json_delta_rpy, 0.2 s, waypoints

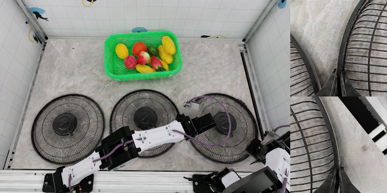R 135 -474 18, 23 -17 -96, -65 -76 -2, 4. L 279 -194 16, 56 -14 -82, -23 -97 1, 5. Camera -1 -5 857, 42 0 -91, 1 -100 0

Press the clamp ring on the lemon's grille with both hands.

{"right": {"position": {"x": 1.0, "y": -2.6, "z": -2.1}, "rotation": {"roll": -1.0, "pitch": 0.1, "yaw": 1.4}, "grip": 0.00}, "left": {"position": {"x": -2.9, "y": 2.3, "z": -1.6}, "rotation": {"roll": 0.9, "pitch": 0.9, "yaw": -0.4}, "grip": 0.00}}
